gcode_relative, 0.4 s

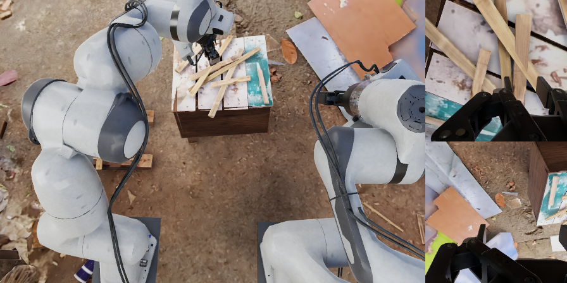R 345 -320 639, 48 -1 -88, 1 100 0, 88. L 579 16 423, -6 -12 -99, 89 44 -11, 36. Camera -37 -22 1402, 32 2 -95, 4 -100 -1

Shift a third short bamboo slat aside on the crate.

T1 G91 G1 X0.0 Y0.0 Z0.0 A0.0 B0.0 C0.0 S87.2
T2 G91 G1 X-1.9 Y-3.2 Z-28.7 A0.0 B0.0 C0.0 S35.7
